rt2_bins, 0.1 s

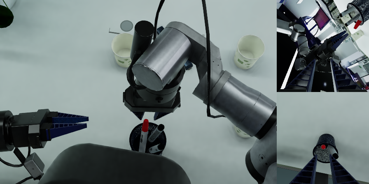R 360 -25 160, -5 10 -99, 18 -98 -11, 32. L 293 107 247, 21 -98 2, 61 12 -79, 38. Camera 52 -55 1140, 35 6 -94, 17 -99 0

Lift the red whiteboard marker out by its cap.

0 128 128 128 128 128 128 176 128 128 128 128 128 128 161
